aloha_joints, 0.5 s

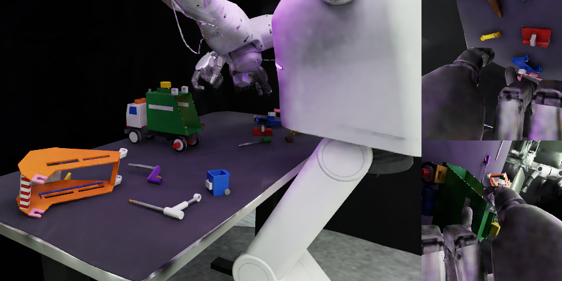R joints 85 -43 -2 70 -53 38 2, 484 -113 183, -49 68 -54, -81 -15 56, 26, tips -39 -78 199, -35 -109 197, -18 -75 99, 1 -78 91, 19 -87 80. L joints 103 -12 -31 102 -66 -11 -22, 315 -177 160, -24 -42 -87, 85 -52 2, 26, tips -43 78 196, -41 112 196, -17 75 101, 3 76 93, 21 82 84. Camera -227 922 338, 54 -80 -26, -83 -56 0
[1.796, -0.215, -0.535, 1.780, -1.152, -0.188, -0.377, 0.28, -0.043, 0.078, 0.196, -0.041, 0.112, 0.196, -0.017, 0.075, 0.101, 0.003, 0.076, 0.093, 0.021, 0.082, 0.084, 1.478, -0.758, -0.040, 1.216, -0.920, 0.660, 0.027, 0.27, -0.039, -0.078, 0.199, -0.035, -0.109, 0.197, -0.018, -0.075, 0.099, 0.001, -0.078, 0.091, 0.019, -0.087, 0.080]

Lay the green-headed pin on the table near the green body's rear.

[1.752, -0.179, -0.593, 1.725, -1.164, -0.255, -0.348, 0.30, -0.043, 0.078, 0.196, -0.041, 0.112, 0.196, -0.017, 0.075, 0.101, 0.003, 0.076, 0.093, 0.021, 0.082, 0.084, 1.478, -0.758, -0.040, 1.216, -0.920, 0.660, 0.027, 0.29, -0.039, -0.078, 0.198, -0.035, -0.108, 0.196, -0.018, -0.075, 0.099, 0.001, -0.078, 0.091, 0.019, -0.087, 0.080]
